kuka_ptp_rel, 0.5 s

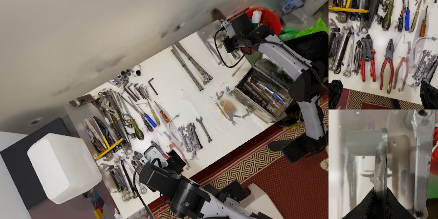R joints 4 145 131 -50 3 4, 592 -196 51, 42 -2 -91, -3 -100 1, 13. L joints 31 83 87 -71 8 19, 289 374 244, 40 8 -91, 17 -99 -1, 94. Camera 316 335 1032, 16 -10 -98, -53 -85 0

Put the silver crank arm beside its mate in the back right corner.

R: PTP_REL {A1 0.25, A2 0.16, A3 0.45, A4 -0.40, A5 0.11, A6 -0.14}
R: GRIP(0.0)
L: GRIP(94.0)
